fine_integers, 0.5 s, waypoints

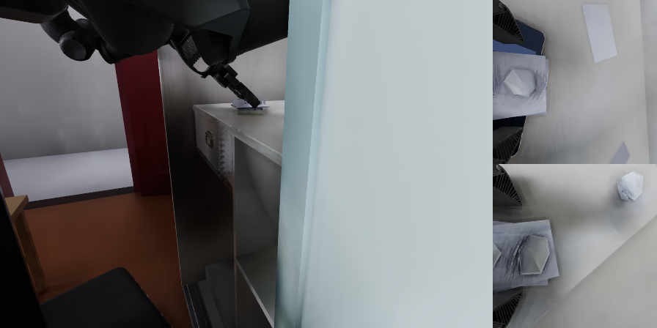R 383 -523 350, 30 -39 -87, -80 -59 -1, 98. L 506 8 367, 64 -34 -69, -46 -89 0, 97. Camera -92 -615 483, 63 70 -34, 74 -67 0
38287,-52290,34973,25343,-12807,6714,9837,50592,800,36678,26493,-6436,11293,9711

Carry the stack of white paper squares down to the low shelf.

38088,-52085,35475,25342,-12809,6722,7257,50187,1040,37049,26532,-6432,11269,7277
